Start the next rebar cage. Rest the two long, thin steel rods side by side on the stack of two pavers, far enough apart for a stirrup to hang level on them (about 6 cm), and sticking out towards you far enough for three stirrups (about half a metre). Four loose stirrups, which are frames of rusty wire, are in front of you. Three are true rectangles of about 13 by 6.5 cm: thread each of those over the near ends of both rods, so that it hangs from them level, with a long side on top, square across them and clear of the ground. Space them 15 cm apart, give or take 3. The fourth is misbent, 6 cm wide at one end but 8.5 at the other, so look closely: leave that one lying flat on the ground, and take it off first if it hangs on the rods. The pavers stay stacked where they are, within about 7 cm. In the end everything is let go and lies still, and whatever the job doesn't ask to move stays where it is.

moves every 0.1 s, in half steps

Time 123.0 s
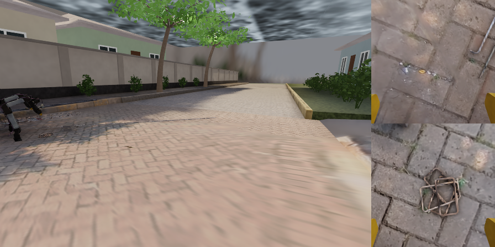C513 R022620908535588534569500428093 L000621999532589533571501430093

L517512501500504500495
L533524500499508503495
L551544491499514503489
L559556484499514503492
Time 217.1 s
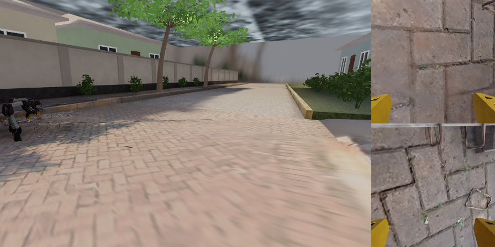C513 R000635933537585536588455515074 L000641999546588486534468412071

hold
hold
hold
hold
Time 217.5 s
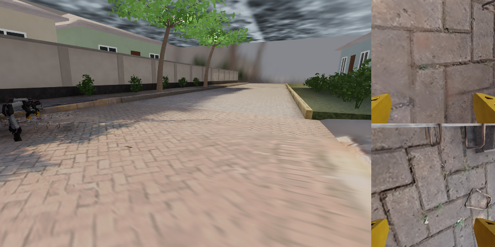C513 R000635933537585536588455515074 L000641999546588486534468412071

hold
hold
hold
hold
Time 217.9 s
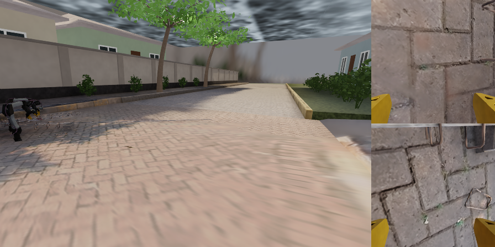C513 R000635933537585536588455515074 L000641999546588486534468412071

done
